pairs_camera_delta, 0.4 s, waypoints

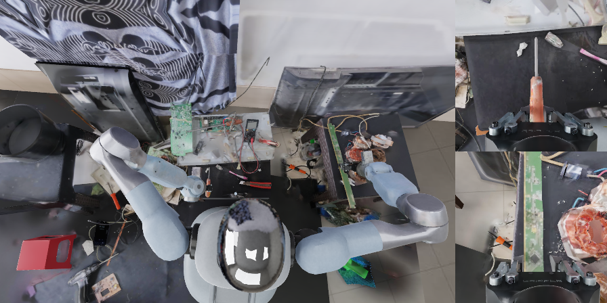R 641 70 1332, -5 -7 100, 99 -14 4, 42. L -104 197 1279, 15 17 97, 99 3 -16, 22. Camera 1340, 0 -31 -95

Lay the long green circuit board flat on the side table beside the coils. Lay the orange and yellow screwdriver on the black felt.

R: position x=+1 y=-1 z=+0 rotation rx=+0.0 ry=+0.1 rz=+0.0 grip=-12 | L: position x=-1 y=+4 z=+1 rotation rx=-0.3 ry=-0.2 rz=+0.1 grip=-22
